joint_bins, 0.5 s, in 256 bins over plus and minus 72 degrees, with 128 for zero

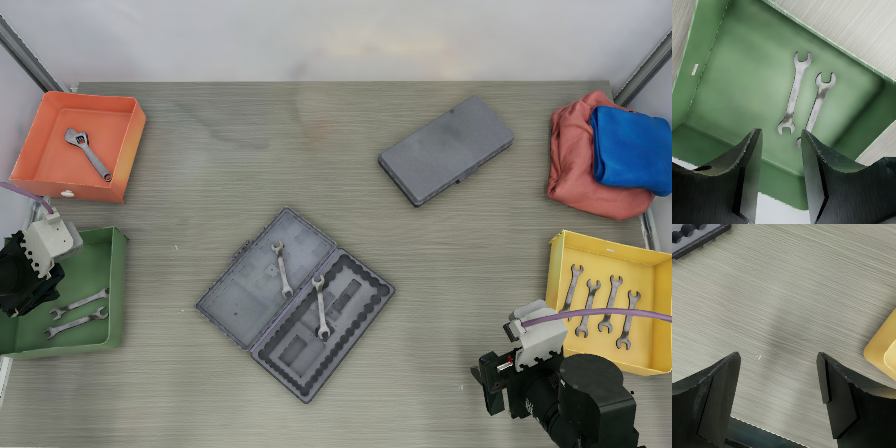R joints 13 40 32 -35 -7 -6, 213 -236 136, 68 29 -67, 38 -92 0, 61. L joints 29 101 79 -60 25 83, 327 445 109, 32 -31 -90, -80 -59 -8, 32. Camera 135 -7 863, 37 1 -93, 1 -100 0

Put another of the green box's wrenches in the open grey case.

128 128 128 128 128 128 170 133 138 118 144 128 132 84
